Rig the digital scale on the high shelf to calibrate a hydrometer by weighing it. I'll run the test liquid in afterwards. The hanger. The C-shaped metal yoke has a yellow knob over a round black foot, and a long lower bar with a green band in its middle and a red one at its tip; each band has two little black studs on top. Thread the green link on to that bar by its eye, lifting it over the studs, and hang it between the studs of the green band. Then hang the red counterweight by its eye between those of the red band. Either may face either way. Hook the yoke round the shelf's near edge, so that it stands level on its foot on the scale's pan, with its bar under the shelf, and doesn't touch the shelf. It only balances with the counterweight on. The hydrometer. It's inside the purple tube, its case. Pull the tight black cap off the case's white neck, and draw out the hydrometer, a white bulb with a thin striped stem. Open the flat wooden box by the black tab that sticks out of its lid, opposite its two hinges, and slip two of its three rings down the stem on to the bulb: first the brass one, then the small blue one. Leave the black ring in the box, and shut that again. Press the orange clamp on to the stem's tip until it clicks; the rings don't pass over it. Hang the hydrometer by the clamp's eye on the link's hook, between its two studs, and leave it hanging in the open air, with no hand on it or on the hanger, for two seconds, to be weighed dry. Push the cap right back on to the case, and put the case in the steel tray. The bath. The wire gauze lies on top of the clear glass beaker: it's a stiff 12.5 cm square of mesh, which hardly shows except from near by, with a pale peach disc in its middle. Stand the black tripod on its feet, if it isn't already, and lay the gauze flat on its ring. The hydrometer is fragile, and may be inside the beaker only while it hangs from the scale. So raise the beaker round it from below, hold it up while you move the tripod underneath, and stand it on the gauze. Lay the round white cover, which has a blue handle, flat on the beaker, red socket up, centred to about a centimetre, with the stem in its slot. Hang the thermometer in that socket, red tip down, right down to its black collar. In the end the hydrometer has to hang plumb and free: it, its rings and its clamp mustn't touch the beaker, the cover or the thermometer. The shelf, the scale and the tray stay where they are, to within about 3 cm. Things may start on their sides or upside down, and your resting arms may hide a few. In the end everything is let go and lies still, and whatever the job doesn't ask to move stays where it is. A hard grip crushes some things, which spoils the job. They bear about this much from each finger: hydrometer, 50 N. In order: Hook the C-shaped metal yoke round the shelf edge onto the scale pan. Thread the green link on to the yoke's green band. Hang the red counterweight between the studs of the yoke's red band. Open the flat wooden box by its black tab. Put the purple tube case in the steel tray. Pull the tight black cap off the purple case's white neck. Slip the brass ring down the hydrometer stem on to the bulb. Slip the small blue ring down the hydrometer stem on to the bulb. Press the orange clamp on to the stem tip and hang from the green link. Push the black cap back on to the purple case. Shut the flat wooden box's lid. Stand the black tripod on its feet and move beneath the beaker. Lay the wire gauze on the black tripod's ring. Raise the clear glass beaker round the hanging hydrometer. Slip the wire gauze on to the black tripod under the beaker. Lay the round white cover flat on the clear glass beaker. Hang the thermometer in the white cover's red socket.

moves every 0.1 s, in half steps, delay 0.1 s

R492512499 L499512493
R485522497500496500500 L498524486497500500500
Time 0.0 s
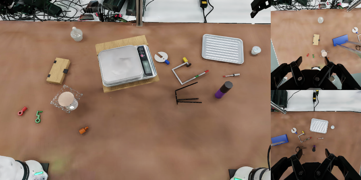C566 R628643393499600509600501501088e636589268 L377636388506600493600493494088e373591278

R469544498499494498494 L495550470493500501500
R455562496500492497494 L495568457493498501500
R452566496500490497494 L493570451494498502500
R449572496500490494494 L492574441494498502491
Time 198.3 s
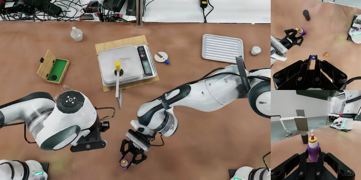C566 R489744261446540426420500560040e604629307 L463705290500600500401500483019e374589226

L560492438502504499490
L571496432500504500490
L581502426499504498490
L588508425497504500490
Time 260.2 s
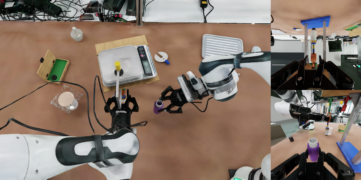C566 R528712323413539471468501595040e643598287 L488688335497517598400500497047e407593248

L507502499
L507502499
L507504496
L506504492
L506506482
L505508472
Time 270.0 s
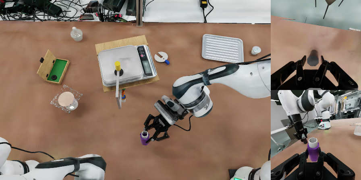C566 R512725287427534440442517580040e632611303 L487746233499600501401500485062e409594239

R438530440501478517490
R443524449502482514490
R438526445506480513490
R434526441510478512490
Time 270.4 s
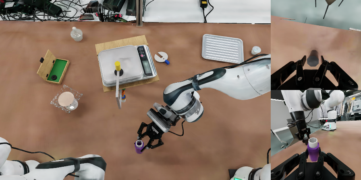C566 R506728278432532434434513574040e627617307 L487746233500600501401500485062e409594239

R440524448509480511490
R435526445512478508490
R432526445514478507490
R441524456512482505490
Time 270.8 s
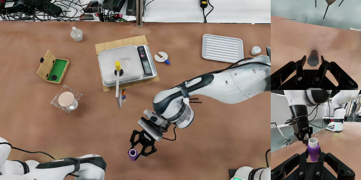C566 R498731269439535429426507567040e619620308 L487746233500600501401500485062e409594239

R446532462511486504490
R454540471507488502490
R464540483503492500490
R472544492
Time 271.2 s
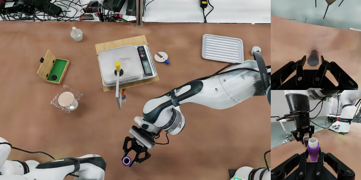C566 R493733262444540428421501562040e611621306 L487746233500600501401500485062e409594239

R479544500
R483544501
R486540502494500502490
R486536502494500502490
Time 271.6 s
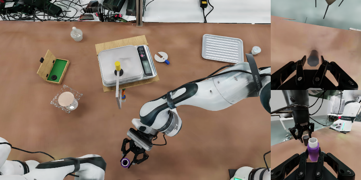C566 R491737261445542427420500560040e608624306 L487746233500600501401500485062e409594239

R486536499
R486536499
R485532497
R486530496
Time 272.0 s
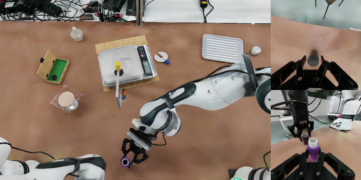C566 R491740262445541427420501560040e607626308 L487746233500600501401500485062e409594239

R487528498
R487524498
R487522498
R487520498
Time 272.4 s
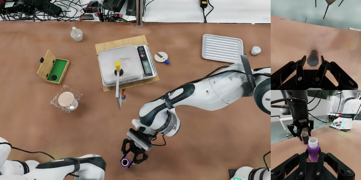C566 R491742261445541427420502561040e607628308 L487746233500600501401500485062e409594239

R487518498
R489516496
R492514494
R495510491
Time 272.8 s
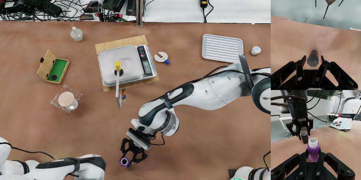C566 R490743262445541427420500560040e607629309 L487746234500600501401500485062e409594239

R498508491
R498506491
R501506492
R499504493
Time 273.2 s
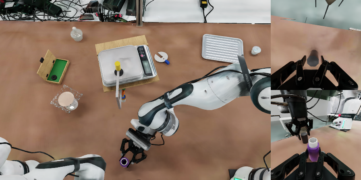C566 R489743262445540427420500560040e606631310 L487746234500600501401500485062e409594239

R499504493
R498502494
R498502494
R498502494
R499502493
R499502493
R499502493
R499502496
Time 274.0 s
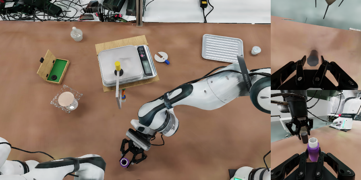C566 R489744262445540427420501560040e606631310 L487746233500600501401500485062e409594239

hold
hold
hold
hold
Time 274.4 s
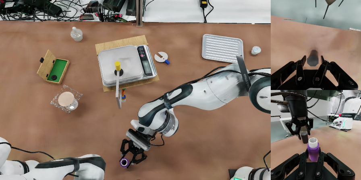C566 R489744261445540426420501560040e606632310 L487746233500600501401500485062e409594239

hold
hold
hold
hold
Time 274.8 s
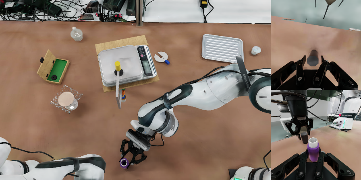C566 R489744261445540426420501560040e606632311 L487746233500600501401500485062e409594239

hold
hold
L500502500500500500460
L500502500500500500460
L500502500500500500460
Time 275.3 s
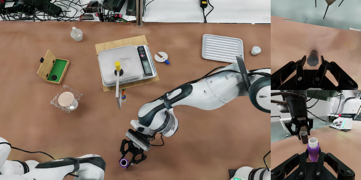C566 R489744261445539426420501560040e606632311 L487746233500600501401500485053e409594239

L500502500500500500460
L500502500500500500460
L501502502500500500460
L503502500500500500460
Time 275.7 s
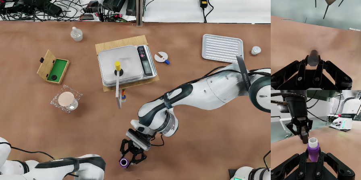C566 R489744261445539426420501560040e607633311 L487746233500600501401500485041e408594239

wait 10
L503496500
L503490500
L503468503
L502448506
L502416514
L497392524
L496374538
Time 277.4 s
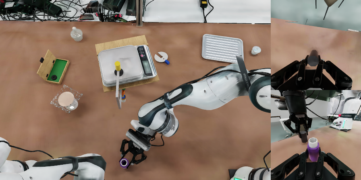C566 R489744261445539426420501560040e607633311 L488741233501600500401501486041e405592241

L492368546
L494376561503494500490
L493386572504494502490
L495412586504494502490
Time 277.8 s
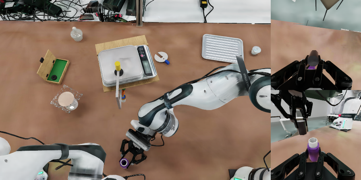C566 R489744261445539426420501560040e607633311 L489724239501600499401501486041e394588248

L497432592505496503490
L496458572505498503490
L497478571505500503490
L498490565505500503490
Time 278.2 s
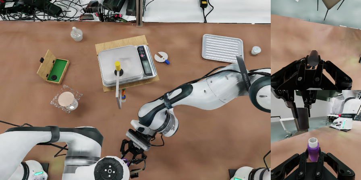C566 R489744261445539426420501560040e607633311 L490715249502600498401501484041e387587253

L498494562507502505490
L498500559507502505490
L500504552507502505490
L501508547507502505490
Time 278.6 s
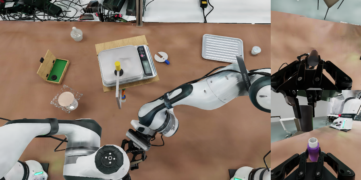C566 R489744261445539426420501560040e607633311 L490715256502600498401502484041e387587254

L503508537507500505490
L503512531507500505490
L505514527507500505490
L506518526505502503490
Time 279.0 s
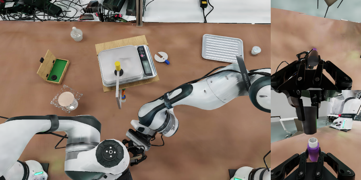C566 R489744261445539426420501560040e607633311 L489716260501600498401501484041e387587254

L508516525507502502490
L509516523
L510514521
L508510519
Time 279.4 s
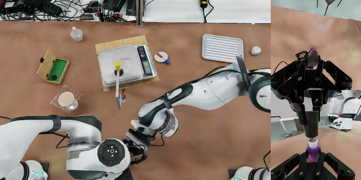C566 R489744261445539426420501560040e607633311 L489718261500600499401500484041e389587254

L507506518
L506504516
L507502515
L507502515
L507502515
L507502515
L507502515
L506502513
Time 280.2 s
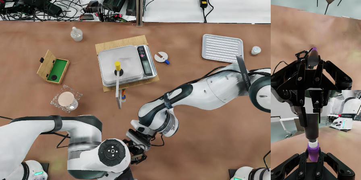C566 R489744261445539426420501560040e607633311 L490719262500600499401500484041e390587253

L505502509
L504502505
hold
hold
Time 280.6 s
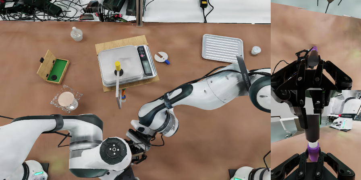C566 R489744261445539426420501560040e607632311 L490719263500600500401500484041e391587253

hold
hold
hold
hold
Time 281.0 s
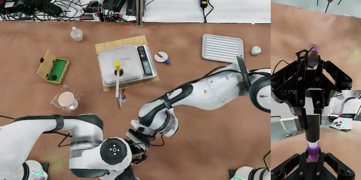C566 R489744261445539426420501560040e607632311 L490719264500600500401500484041e391588253

hold
hold
hold
hold
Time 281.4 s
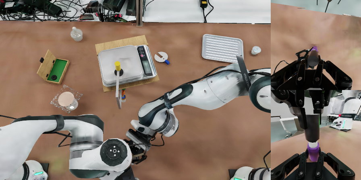C566 R489744261445539426420501560040e607632311 L490719264500600501401500485041e391588253

hold
hold
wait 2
L500502500
L500504500
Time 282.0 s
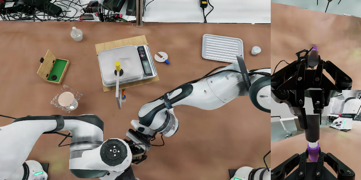C566 R489744261445539426420501560040e607632311 L490719264500600501401500485041e391588253

L501506502
L501508502
L501508502
L503510500
L503512500
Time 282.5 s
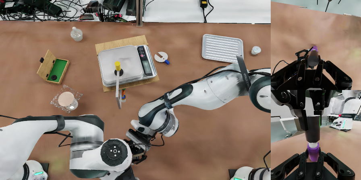C566 R489744261445539426420501560040e607632311 L490720264500600501401500485041e392588253

L502514499
L502516499
L500520497
L500522497
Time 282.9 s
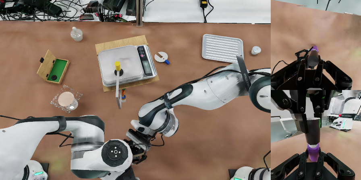C566 R489744261445539426420501560040e607632311 L491721264500600502401500485041e393588252

L500526497
L497528497
R499498496 L497524497
R499498496 L497522497494498500490
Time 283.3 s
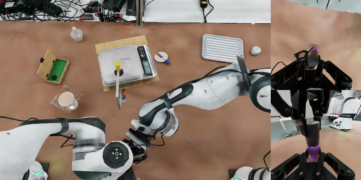C566 R489744262445539426420501560040e607632311 L491723264500600503401500485041e395588252

R496496495 L496524495494498500490
R496496495 L496526495494498500490
R496496495 L496528495
R496496495 L496528495
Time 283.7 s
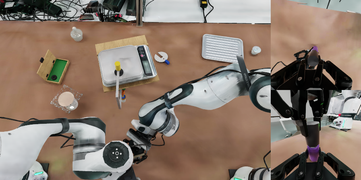C566 R490744262445539426420501560040e607632311 L491724264500600503401500484041e396589251

R496496495 L495526497
R496496495 L496522495
R496496495 L496518495
R496496495 L496516495
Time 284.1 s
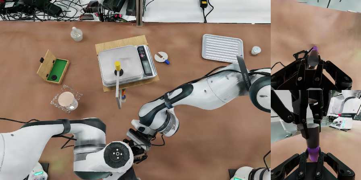C566 R490744262445539426420501560040e607632311 L491725264500600503401500483041e397589251

R496496495 L496514495
R495496497 L495514497
R495496497 L495514497
R496496498 L495514497
R496496498 L495514497
R496496498 L495514497
R496496498 L496512498
R496498501 L496510501
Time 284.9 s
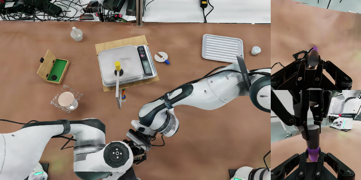C566 R490744261445539426420501560040e607632311 L491726264500600502401500483041e397589251

R495498504 L494508502
R494498505 L494508502
R494498505 L494508502
R494498505 L494508502
R494498505 L494508502
R494496505 L494508502
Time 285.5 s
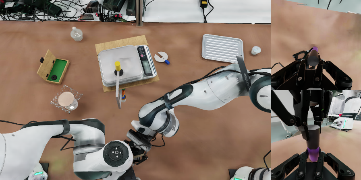C566 R490744261445539426420501560040e607632311 L491726263501600501401501484041e397589251

R494496505 L494508502
R494496505 L494508502
R494496505 L494508502
R494496505 L494508502498500501519
R494496505 L494508502498500501519
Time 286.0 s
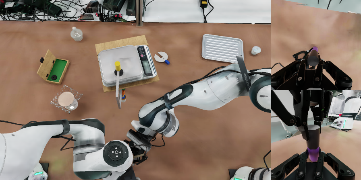C566 R490744261445539426420501560040e607632311 L491726264501600501401501484041e397589251

R494496505 L494508502500500503519
R494498505 L494506502501500502514
R502506506
R508514506 L503490497
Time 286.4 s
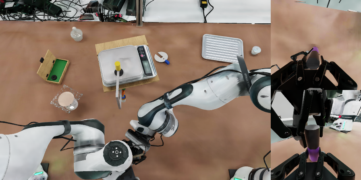C566 R488742261445539426420500560040e607632311 L490729264499600501401500484059e399589250

R508514503 L503484497
R508514503 L503482497
R508514503 L503482497
R508514503 L503482497
R508514503 L503482497
R508514503 L503482497
R508514503 L502474496
R507512502 L502466496
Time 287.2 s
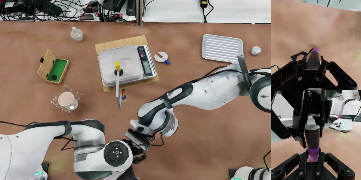C566 R488742261445539426420500560040e607632311 L490729264500600501401500484059e399590250

R506508498 L493448501
R503504495 L483434504
R502498493 L459432522500496503500
R502494496 L437434538500492503500
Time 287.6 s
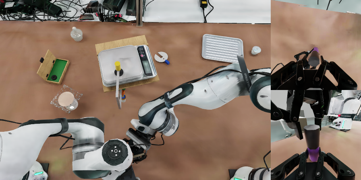C566 R489744262445539426420500560040e607632311 L491725264501600501401501485059e396589251

R502494496 L438452535500492503500
R508484503 L423470539500490506500
R515474508 L413482540500488506500
R520464514 L406490546501488507500
